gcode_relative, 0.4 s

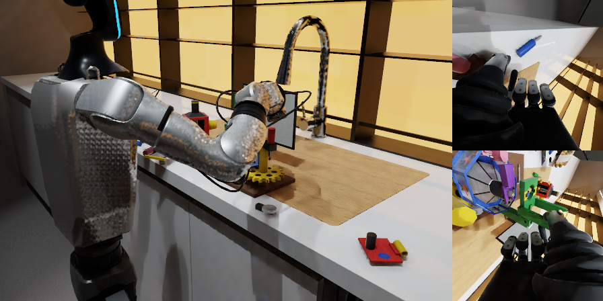R 386 -25 181, -5 94 -35, -100 -2 7, 17, tips -5 -80 140, -4 -112 141, 3 -82 91, 19 -84 92, 32 -91 85. L 293 344 26, -11 48 -87, 95 31 5, 23, tips -3 84 137, -2 122 139, 6 89 85, 19 95 84, 32 100 78. Camera -221 -670 378, 60 73 -33, 77 -64 0

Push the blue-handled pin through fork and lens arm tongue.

T1 G91 G1 X0.0 Y0.0 Z0.0 A0.0 B0.0 C0.0 S0.0
T2 G91 G1 X-1.9 Y6.8 Z-7.0 A4.1 B2.6 C0.3 S27.5
